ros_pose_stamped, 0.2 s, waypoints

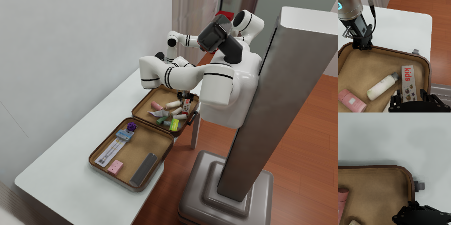R 359 -265 51, 1 0 -100, -7 -100 0, 6. L 208 -132 102, 8 -40 -91, -98 -20 0, 48. Camera -72 711 894, 29 -64 -71, -91 -42 0
right_pose: {position: {x: 0.3592, y: -0.2651, z: 0.0507}, orientation: {x: 0.999, y: -0.033, z: 0.004, w: 0.002}}
right_gripper: {position: 0.0061}
left_pose: {position: {x: 0.2078, y: -0.1317, z: 0.1024}, orientation: {x: 0.757, y: -0.620, z: 0.161, w: 0.130}}
left_gripper: {position: 0.0480}

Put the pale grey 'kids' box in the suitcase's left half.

right_pose: {position: {x: 0.3592, y: -0.2651, z: 0.0508}, orientation: {x: 0.999, y: -0.033, z: 0.004, w: 0.002}}
right_gripper: {position: 0.0000}
left_pose: {position: {x: 0.2038, y: -0.1369, z: 0.1005}, orientation: {x: 0.751, y: -0.628, z: 0.159, w: 0.132}}
left_gripper: {position: 0.0477}
